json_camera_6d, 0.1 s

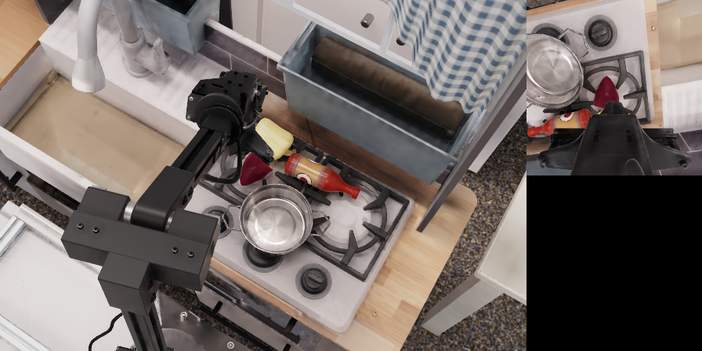R -25 -36 870, 0 38 92, -73 -63 26, 0. Camera 881, 0 -38 -93
{"arm": {"position": [-0.025, -0.036, 0.870], "rotation": [-0.681, 0.677, -0.279, -0.732, -0.629, 0.260], "gripper": 0.000}}

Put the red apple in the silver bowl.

{"arm": {"position": [-0.018, -0.037, 0.872], "rotation": [-0.676, 0.682, -0.278, -0.737, -0.625, 0.257], "gripper": 0.041}}
